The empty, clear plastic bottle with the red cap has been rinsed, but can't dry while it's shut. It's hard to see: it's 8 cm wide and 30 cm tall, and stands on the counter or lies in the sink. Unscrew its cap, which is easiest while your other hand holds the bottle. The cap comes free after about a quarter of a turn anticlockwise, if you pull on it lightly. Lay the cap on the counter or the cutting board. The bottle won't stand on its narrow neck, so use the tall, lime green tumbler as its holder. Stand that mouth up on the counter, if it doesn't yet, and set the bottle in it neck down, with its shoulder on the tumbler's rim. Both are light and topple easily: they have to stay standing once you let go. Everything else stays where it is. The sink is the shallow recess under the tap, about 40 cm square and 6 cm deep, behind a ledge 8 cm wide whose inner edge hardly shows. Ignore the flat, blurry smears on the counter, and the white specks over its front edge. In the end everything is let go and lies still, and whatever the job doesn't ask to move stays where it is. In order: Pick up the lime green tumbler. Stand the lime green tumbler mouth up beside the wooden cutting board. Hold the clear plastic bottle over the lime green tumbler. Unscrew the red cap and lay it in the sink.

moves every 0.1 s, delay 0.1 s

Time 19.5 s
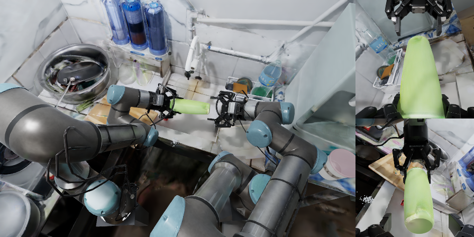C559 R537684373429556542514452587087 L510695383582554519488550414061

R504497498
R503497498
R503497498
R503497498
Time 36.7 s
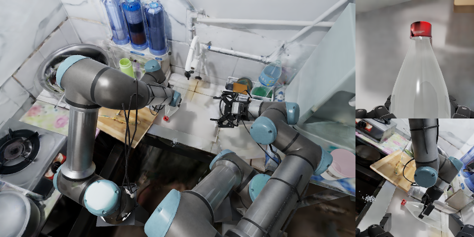C559 R539682371429556542513452587087 L499756423533594489413534535078

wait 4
L500493500
L500487500
L500482500
L500478501
L500476501
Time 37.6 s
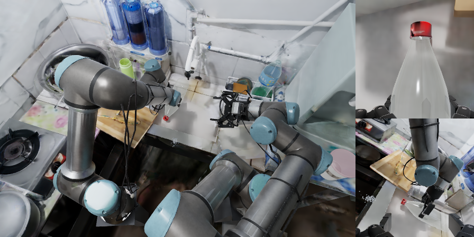C559 R539682371429556542513452587087 L499753422533594489413534534078

L501474502
L501473502
L501473502
L501473502
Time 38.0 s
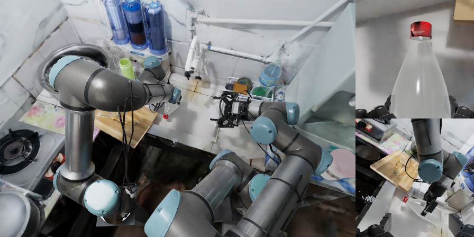C559 R539682371429556542513452587087 L499747423533594489413534534078

L501473501
L500479501
L500485501
L500491501
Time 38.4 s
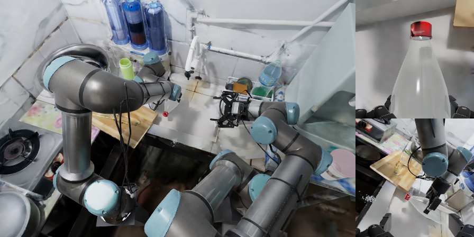C559 R539682371429556542513452587087 L499743423533594489413534534078

L500495502
L500497502
L500498502
hold
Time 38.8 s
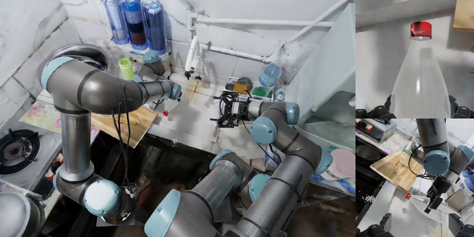C559 R539682371429556542513452587087 L499741423533594489413534534078

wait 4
L500500499499499500490
L500496496499497499490
L500491493497493499490
L500485488496488498490
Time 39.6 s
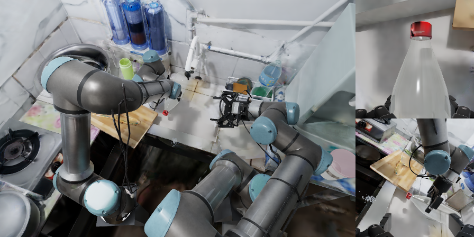C559 R539682371429556542513452587087 L499740423533594489412535534078

L499478483494483497490
L499472478492477496490
L499466473490473495490
L498461469488469494490
